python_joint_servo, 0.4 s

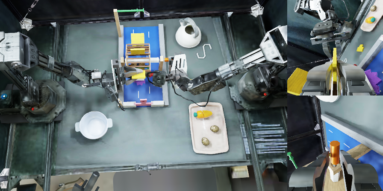R joints 10 6 34 -67 64 45, 113 -104 126, 79 26 -55, -58 3 -82, 17. L joints 7 9 57 4 -65 65, 50 27 157, 5 -100 -3, -41 1 -91, 6. Camera -316 27 970, 32 -1 -95, -6 -100 -1
right.servo_j([0.177, 0.105, 0.593, -1.175, 1.117, 0.790])
right.gripper.move(0.017)
left.servo_j([0.130, 0.154, 0.994, 0.075, -1.142, 1.134])
left.gripper.move(0.006)

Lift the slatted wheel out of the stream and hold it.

right.servo_j([0.204, -0.002, 0.739, -1.167, 1.123, 0.841])
right.gripper.move(0.013)
left.servo_j([0.132, 0.157, 0.992, 0.079, -1.147, 1.136])
left.gripper.move(0.000)
